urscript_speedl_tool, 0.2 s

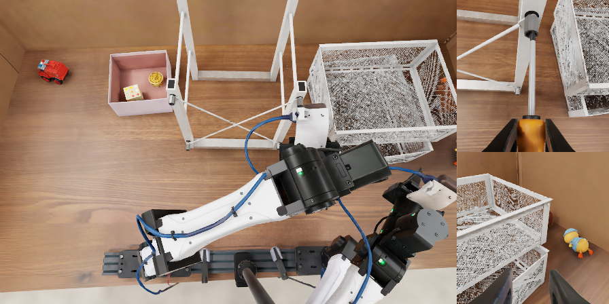R 449 636 166, 63 18 76, 77 0 -64, 28. L 157 546 218, 13 70 70, 99 -16 -2, 20. Camera 893, 0 94 34, 100 0 0

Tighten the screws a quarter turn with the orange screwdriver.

speedl(in_tool([0.000, 0.000, 0.000, 0.00, 0.00, 0.00]), a=5) # right
rq_move(181) # right
speedl(in_tool([-0.001, 0.000, -0.006, 0.00, 0.03, 0.01]), a=5) # left
rq_move(255) # left
